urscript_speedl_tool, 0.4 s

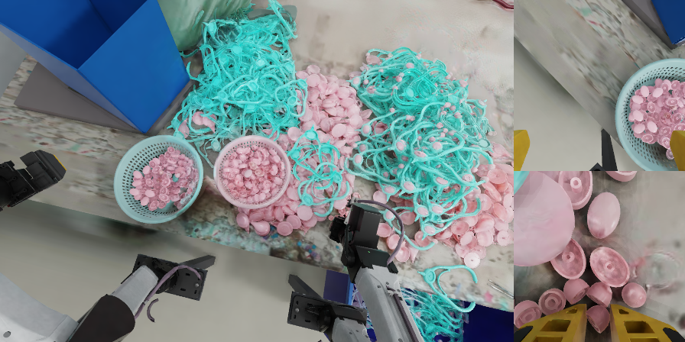R 263 739 48, 20 91 36, 93 -6 -36, 14. L -434 442 107, -24 89 39, 83 -1 55, 94. Camera 752, 0 96 28, 100 0 0

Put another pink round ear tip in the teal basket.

speedl(in_tool([0.009, -0.003, -0.064, 0.03, 0.15, -0.01]), a=5) # right
rq_move(236) # right
speedl(in_tool([0.000, 0.000, 0.000, 0.00, 0.00, 0.00]), a=5) # left
rq_move(0) # left
